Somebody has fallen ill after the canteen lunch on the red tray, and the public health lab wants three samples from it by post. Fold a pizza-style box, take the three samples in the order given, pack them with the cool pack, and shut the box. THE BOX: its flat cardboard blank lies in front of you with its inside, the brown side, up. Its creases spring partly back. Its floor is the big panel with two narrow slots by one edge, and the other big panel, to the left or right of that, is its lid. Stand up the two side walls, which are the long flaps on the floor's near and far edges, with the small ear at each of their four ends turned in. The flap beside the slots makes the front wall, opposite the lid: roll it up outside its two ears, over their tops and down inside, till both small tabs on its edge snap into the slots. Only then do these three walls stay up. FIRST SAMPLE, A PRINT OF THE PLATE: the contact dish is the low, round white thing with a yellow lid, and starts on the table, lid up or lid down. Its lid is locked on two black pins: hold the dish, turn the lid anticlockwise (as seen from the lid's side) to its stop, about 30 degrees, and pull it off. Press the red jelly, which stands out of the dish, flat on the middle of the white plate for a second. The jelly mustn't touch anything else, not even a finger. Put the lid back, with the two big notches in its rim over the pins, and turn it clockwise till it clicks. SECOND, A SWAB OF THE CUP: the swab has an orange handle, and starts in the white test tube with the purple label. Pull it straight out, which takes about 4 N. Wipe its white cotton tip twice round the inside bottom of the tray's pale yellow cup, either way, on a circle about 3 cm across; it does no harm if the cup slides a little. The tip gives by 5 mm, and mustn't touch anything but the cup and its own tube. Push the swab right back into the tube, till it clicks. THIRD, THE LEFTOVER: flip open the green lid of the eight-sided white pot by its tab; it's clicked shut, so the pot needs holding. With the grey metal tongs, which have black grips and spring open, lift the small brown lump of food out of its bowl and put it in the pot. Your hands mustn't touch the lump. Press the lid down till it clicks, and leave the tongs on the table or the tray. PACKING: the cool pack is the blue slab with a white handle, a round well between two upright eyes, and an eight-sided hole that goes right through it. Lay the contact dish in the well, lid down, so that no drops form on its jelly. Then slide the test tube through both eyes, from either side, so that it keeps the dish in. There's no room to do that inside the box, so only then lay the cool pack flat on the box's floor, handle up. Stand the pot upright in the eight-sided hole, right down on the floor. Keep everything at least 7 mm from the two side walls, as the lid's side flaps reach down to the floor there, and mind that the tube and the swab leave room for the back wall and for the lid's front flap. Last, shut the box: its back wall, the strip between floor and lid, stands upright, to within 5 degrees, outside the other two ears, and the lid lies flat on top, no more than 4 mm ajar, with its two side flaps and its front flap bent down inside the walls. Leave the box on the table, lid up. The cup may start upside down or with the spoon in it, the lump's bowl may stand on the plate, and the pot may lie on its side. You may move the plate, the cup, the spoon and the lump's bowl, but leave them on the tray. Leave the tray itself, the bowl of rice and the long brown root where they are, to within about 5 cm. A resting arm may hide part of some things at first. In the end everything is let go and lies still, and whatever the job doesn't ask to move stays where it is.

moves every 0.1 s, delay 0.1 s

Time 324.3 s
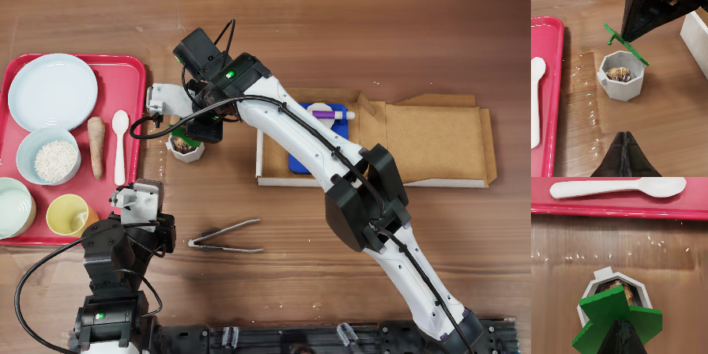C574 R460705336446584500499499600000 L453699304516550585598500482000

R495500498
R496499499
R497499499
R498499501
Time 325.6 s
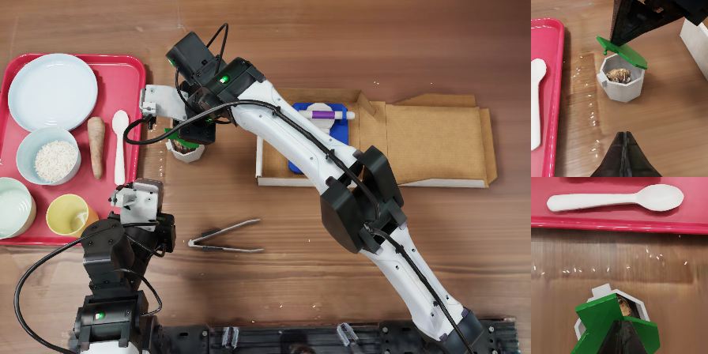C574 R456706336444583502500497600000 L453698305516550585598500482000

R502524495497501498500
R505525494497501497500
R508525492496500497500
R509521492497500497500
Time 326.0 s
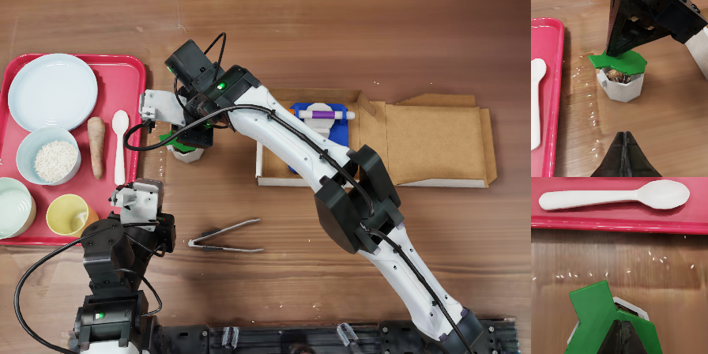C574 R455711336444583503500497600000 L453698305516550585598500482000

R509517493497500498500
R509512493
R510511493
R511514492497500497500
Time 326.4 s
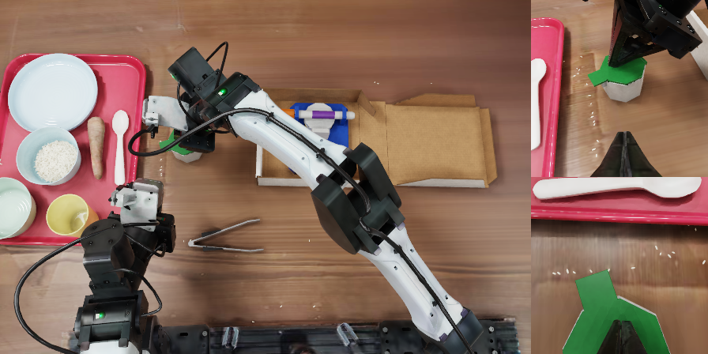C574 R455714336444583503500497600000 L453698305516550585598500482000

R512516491497500497500
R512516491497500497500
R512516491496500496500
R512516492495500495500
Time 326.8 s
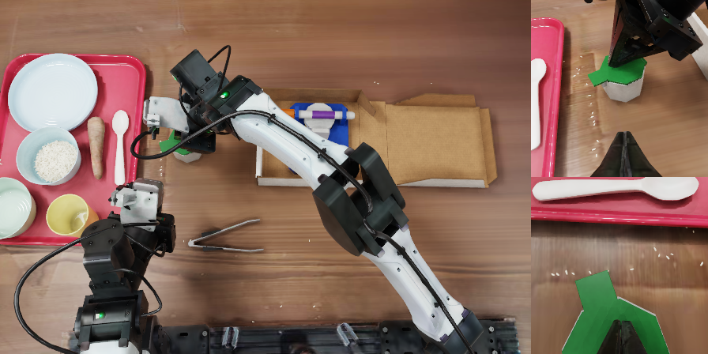C574 R455714336442582504500496600000 L453698305516550585598500482000

R512516492495500495500
R512515492496500496500
R511515493496500496500
R512516492495500495500
R512516492495500495500
R512515492496500496500
R511515493496500496500
R512516492495500495500
R512516492495500495500
R509511493496500496500
R506506495496500496500
R503501496496500496500
R498497499497500497500
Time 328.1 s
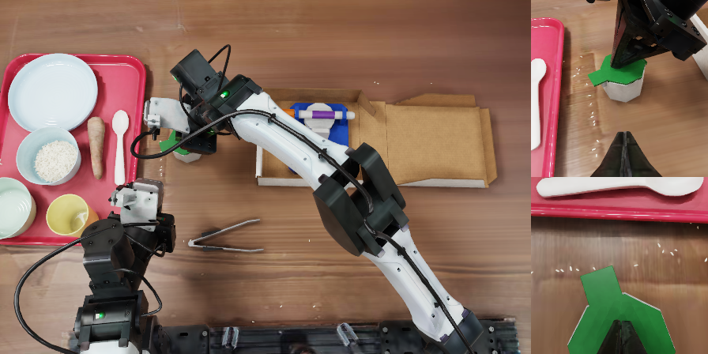C574 R456714335444583502500498600000 L453698305516550585598500482000

R500484500498503497500
R504471499499507497500
R508473500499514495521
R511479500499519493521
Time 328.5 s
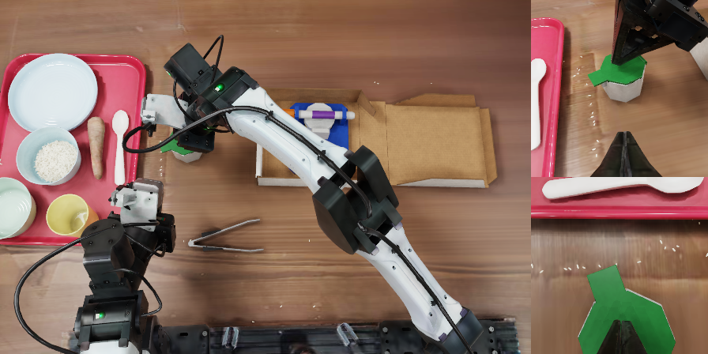C574 R456712334449586501504501600004 L453698305516550585598500482000

R513478501500521493535
R513475502501520494522
R514474502501519496510
R514476501501518496521
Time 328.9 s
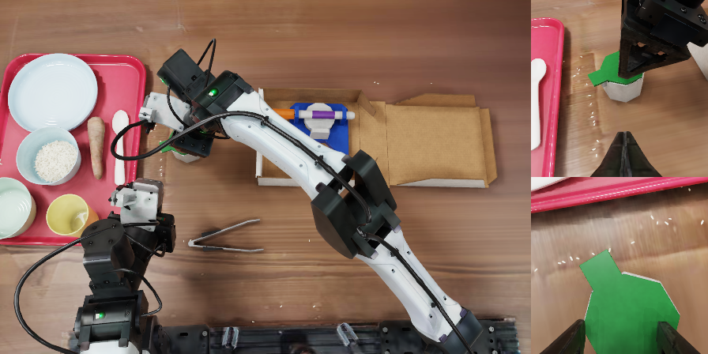C574 R459711334458590508524502597042 L453698305516550585598500482000

R515480500501518495521
R516482498500517494511
R513483498500513496500
R509481500502508498521
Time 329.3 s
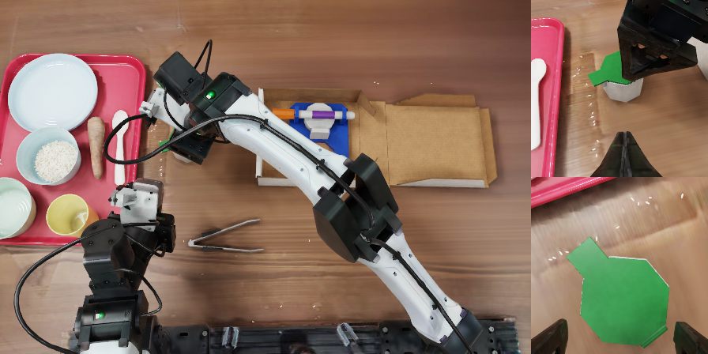C574 R461711333465593512537502593063 L453698305516550585598500482000

R506479501503505500521
R505479500502503501510
R504479500
R504479499
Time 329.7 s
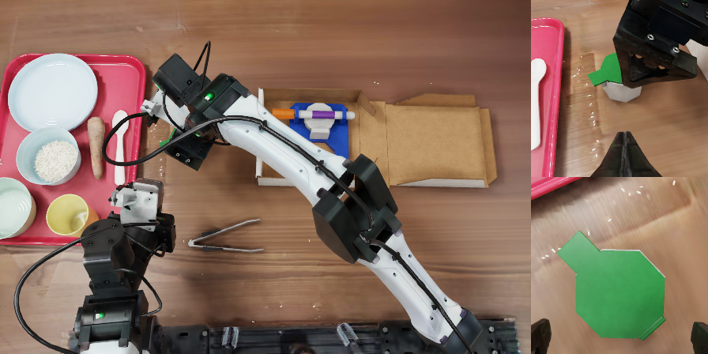C574 R462711334467593514542501591084 L453698305516550585598500482000

R503481500
R503488499
R503499499
R504507498
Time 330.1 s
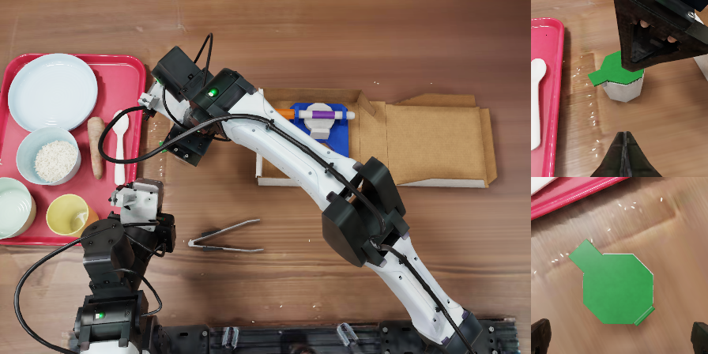C574 R462704334465592517543500590084 L453698305516550585598500482000

R503508499
R501505500
R500502501
R500502501
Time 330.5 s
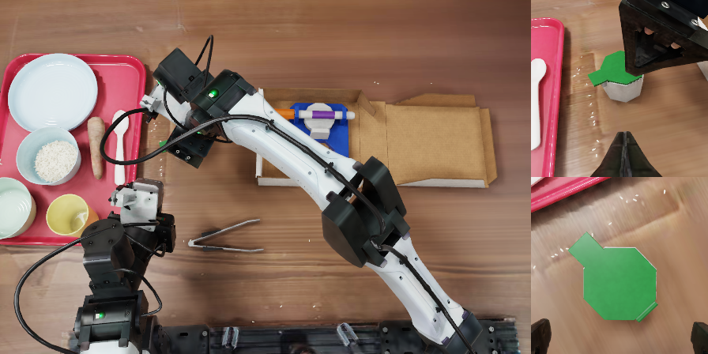C574 R463705333466593516543500590084 L453698305516550585598500482000

R500502501
R500502501
R500502501
R500502501
R500502501
R500502501
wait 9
R496509502
R493518503
R491525505
R491528504
R491523504
R491516503
